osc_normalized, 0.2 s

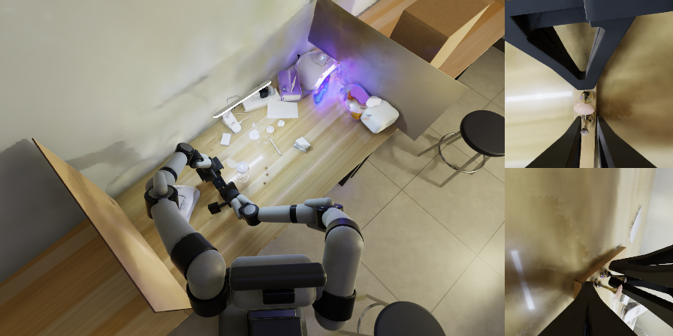R 419 163 15, 68 50 -53, 43 32 84, 0. L 450 188 27, -12 -19 -97, -52 85 -11, 13. Camera -39 50 1174, 42 -2 -91, -4 -100 0

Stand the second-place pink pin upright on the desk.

[0.000, 0.000, 0.000, 0.000, 0.000, 0.000, 1.00, 0.001, 0.001, 0.004, -0.003, 0.000, 0.006, 0.91]
